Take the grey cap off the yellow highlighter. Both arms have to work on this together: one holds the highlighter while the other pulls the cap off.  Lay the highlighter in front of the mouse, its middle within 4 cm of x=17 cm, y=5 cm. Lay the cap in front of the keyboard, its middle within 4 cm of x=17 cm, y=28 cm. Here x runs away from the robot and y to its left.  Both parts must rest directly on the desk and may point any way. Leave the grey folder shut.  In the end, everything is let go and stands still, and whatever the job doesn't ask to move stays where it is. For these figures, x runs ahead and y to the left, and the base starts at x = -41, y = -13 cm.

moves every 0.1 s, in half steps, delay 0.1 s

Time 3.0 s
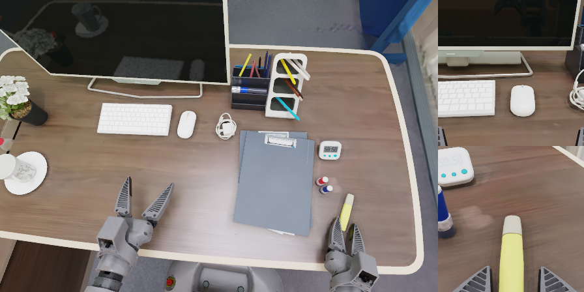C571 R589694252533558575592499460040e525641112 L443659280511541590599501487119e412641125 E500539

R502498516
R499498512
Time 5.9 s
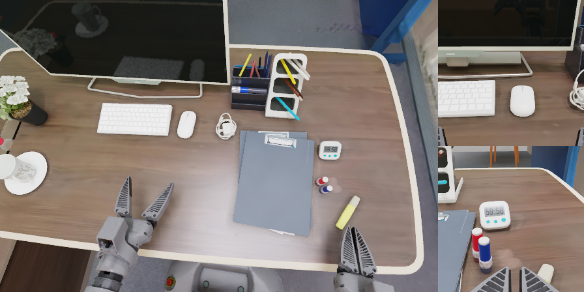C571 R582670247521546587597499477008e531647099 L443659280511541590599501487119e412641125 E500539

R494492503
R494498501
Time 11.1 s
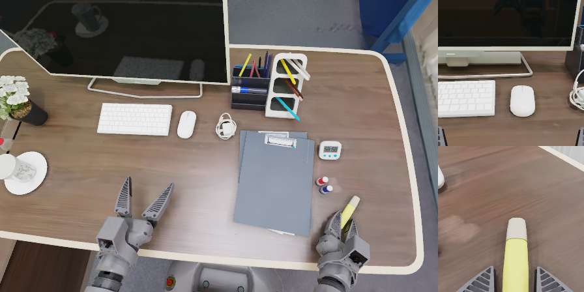C571 R590694255547562562579500439034e522633123 L443659280511541590599501487119e412641125 E500539

R500500500
R500500500
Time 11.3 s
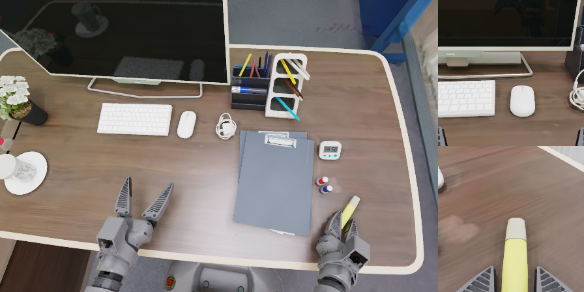C571 R590694255548562563579501439034e522633123 L443659280511541590599501487119e412641125 E500539

R498508500
hold
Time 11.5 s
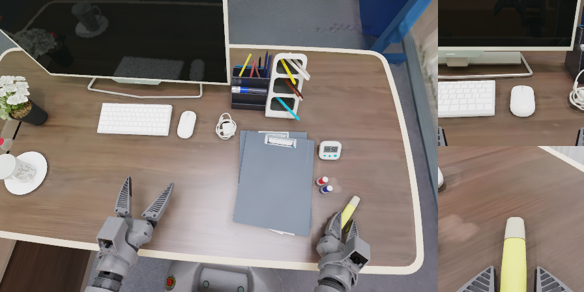C571 R590694255547562562579500439034e522633123 L443659280511541590599501487119e412641125 E500539

R498500500
R498498500
hold
R498500500500500500475
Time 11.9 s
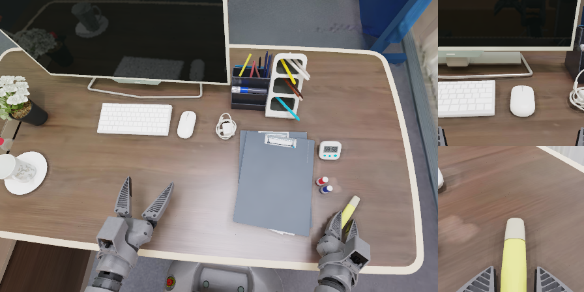C571 R590694255547562563579500439034e522633123 L443659280511541590599501487119e412641125 E500539

R498502498500500500475
R498500500500500500487
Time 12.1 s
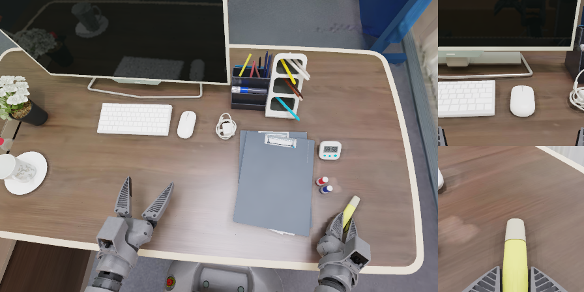C571 R590694255548562563579500439023e522633123 L443659280511541590599501487119e412641125 E500539

R498500500500500500487
R498500500500500500487
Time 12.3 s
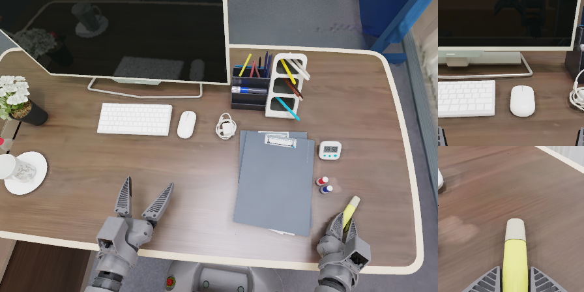C571 R590694255548562563579500439023e522633123 L443659280511541590599501487119e412641125 E500539

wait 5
R500492500
R500482498
R498460496504500498490
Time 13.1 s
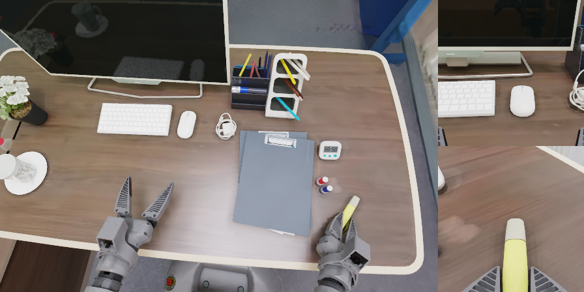C571 R590693255547562563579501439023e522634122 L443659280511541590599501487119e412641125 E500539

R497446494505500495490
R486434488507492495490
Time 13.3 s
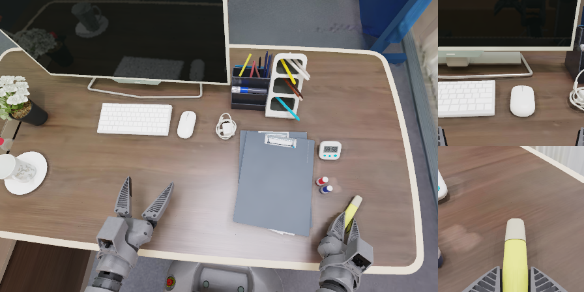C571 R590688255548560564579501439023e521634121 L443659280511541590599501487119e412641125 E500539

R480424480507486493490
R468430470509476493490
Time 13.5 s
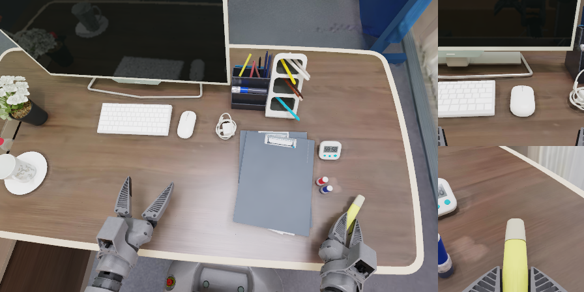C571 R588681254547558567581501442023e521636118 L443659280511541590599501487119e412641125 E500539

R460440465511470493490
R472462465507474493490
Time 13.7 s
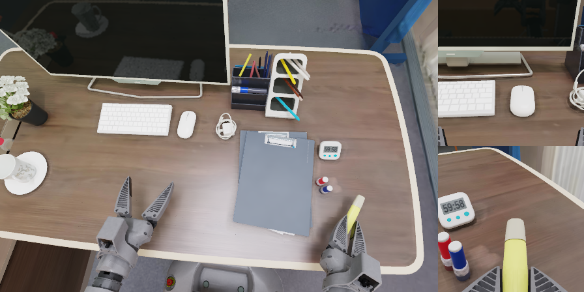C571 R583673251542554573586501450023e522640112 L443659280511541590599501487119e412641125 E500539

R483478474503482496490e539526453
R492490485502490498490
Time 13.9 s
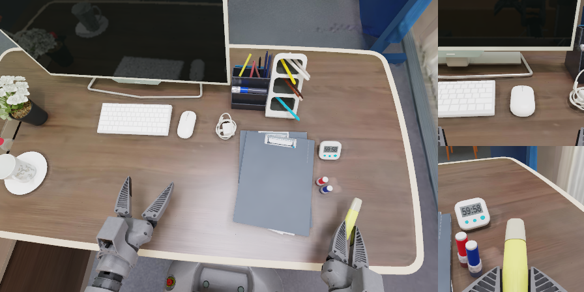C571 R581670249538551577590501456023e525644107 L443659280511541590599501487119e412641125 E500539

R501496494
R500502498
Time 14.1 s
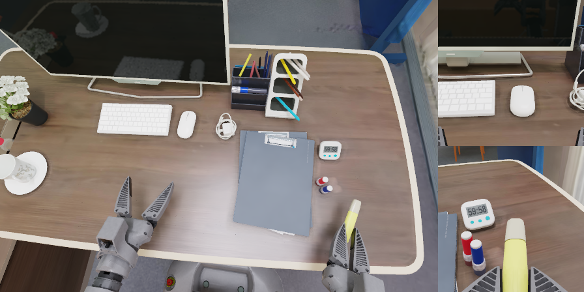C571 R580669247535550579591500459023e528645104 L443659280511541590599501487119e412641125 E500539

hold
hold
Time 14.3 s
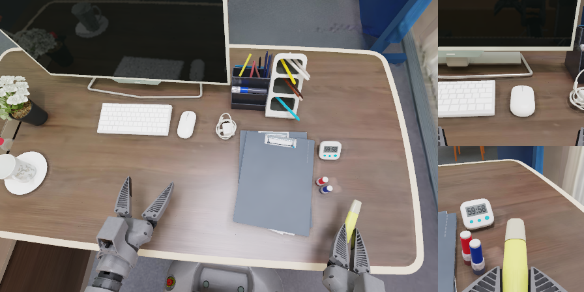C571 R580669247535550579591500460023e528645104 L443659280511541590599501487119e412641125 E500539

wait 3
B504502500
B509504500
B513505500
B517507500
B519508500
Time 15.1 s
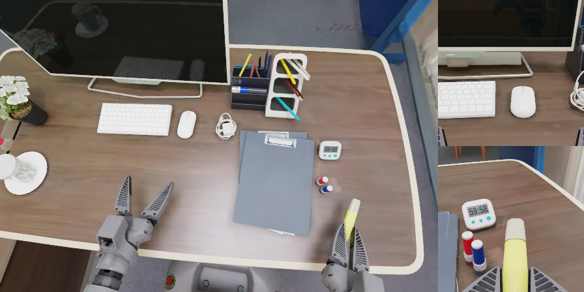C571 R580669249535550579592500460023e528645105 L443659282511541590599501487119e411641127 E500539

B520508500
B520509500
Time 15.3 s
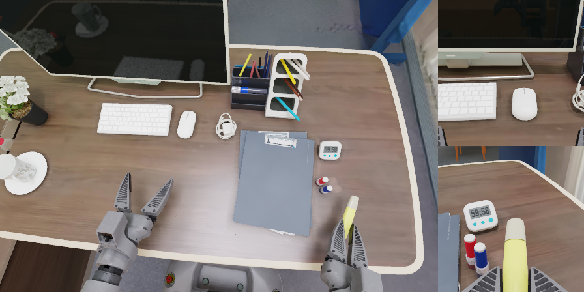C571 R579669251535550579592500460023e527645107 L442659284511541590599501487119e411641129 E500539

B520509500
B520509500
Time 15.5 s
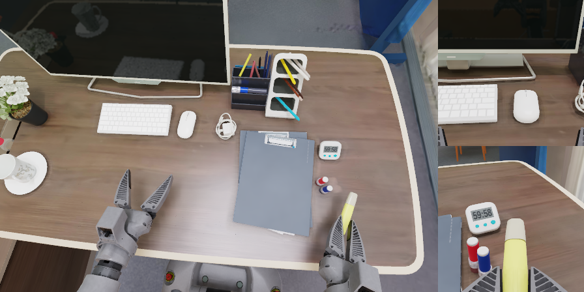C571 R579669253535550579592500460023e527645110 L442659286511541590599501487119e410641131 E500539

B519509500
B519509500
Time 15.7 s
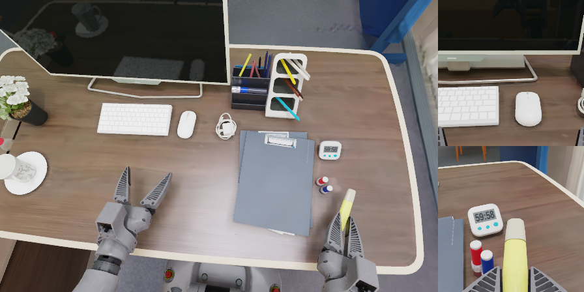C571 R578669255535550579592500460023e526645112 L441659289511541590599501487119e409641133 E500539

B519509500
B520509500
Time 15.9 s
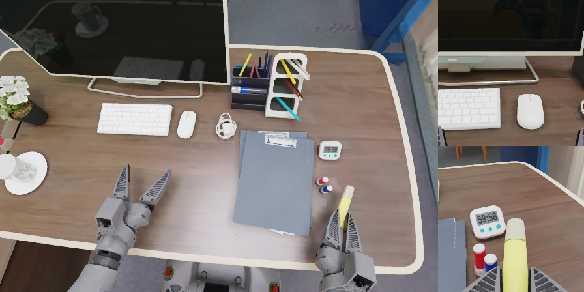C571 R577669258535550579592500460023e525645114 L440659291511541590599501487119e409641136 E500539

B520509500
B520509500
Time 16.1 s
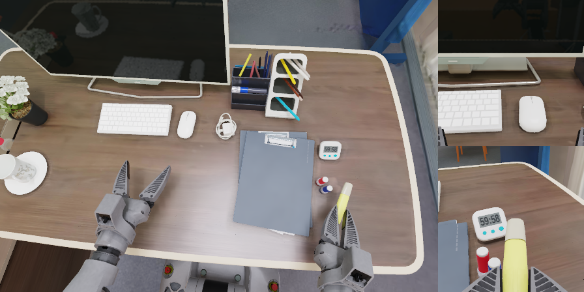C571 R577669260535550579592500460023e525645117 L440659293511541590599501487119e408641138 E500539

B520509500
B520508500
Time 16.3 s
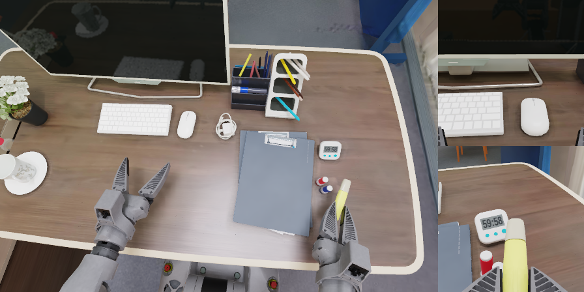C571 R576669262535550579592500460023e524645119 L439659295511541590599501487119e407641140 E500539

B519508500
B519508500
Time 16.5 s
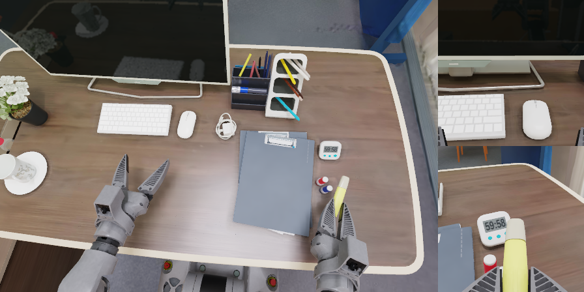C571 R575669265535550579592500460023e523645121 L438659298511541590599501487119e407641143 E500539

B519509500
B519509500
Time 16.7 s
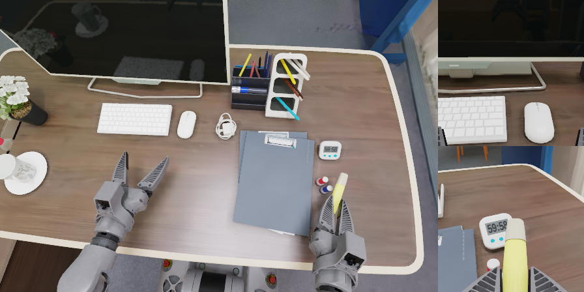C571 R575669266535550579592500460023e523645123 L438659299511541590599501487119e406641144 E500539

B520509500
B515507500
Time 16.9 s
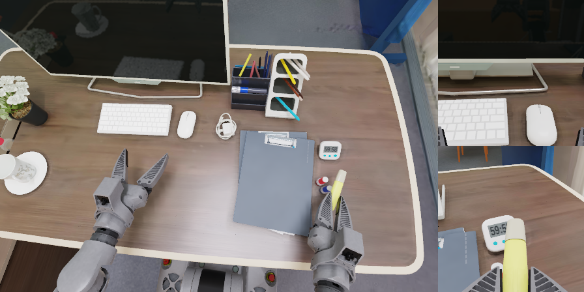C571 R574669269535550579592500460023e522645126 L437659302511541590599501487119e406641147 E500539

B511505500
B507503500
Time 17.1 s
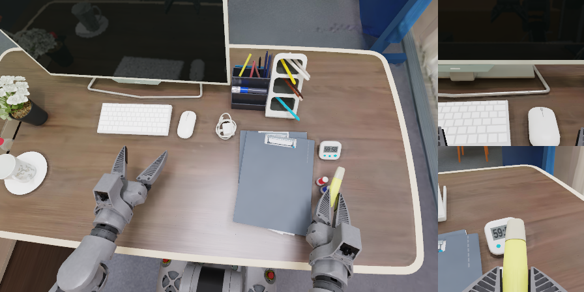C571 R573669271535550579592500460023e522645128 L436659304511541590599501487119e405641149 E500539

hold
hold
